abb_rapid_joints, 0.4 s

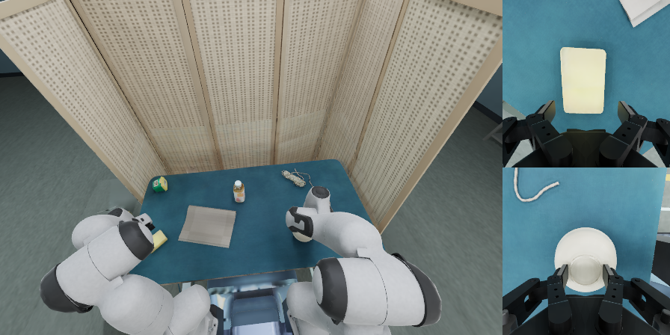R joints -11 -16 0 -164 0 148 35, 349 -316 130, 0 -1 -100, -100 0 0, 47. L joints 32 10 4 -145 -2 155 41, 372 526 71, 1 1 -100, -74 -67 -1, 85. Camera -50 -19 1123, 64 -4 -77, -10 -100 -3
T_ROB_R: MoveAbsJ [-11.0,-16.0,0.5,-164.0,-0.3,148.3,34.9], vmax, fine, tool0;
T_ROB_R: g_MoveTo 46.8;
T_ROB_L: MoveAbsJ [32.0,9.6,4.4,-145.0,-1.6,155.1,40.7], vmax, fine, tool0;
T_ROB_L: g_MoveTo 84.8;

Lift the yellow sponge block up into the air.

T_ROB_R: MoveAbsJ [-11.1,-7.4,0.5,-164.2,-0.4,156.9,35.0], vmax, fine, tool0;
T_ROB_R: g_MoveTo 6.8;
T_ROB_L: MoveAbsJ [32.6,15.9,3.7,-143.0,-2.9,159.1,41.9], vmax, fine, tool0;
T_ROB_L: g_MoveTo 85.0;
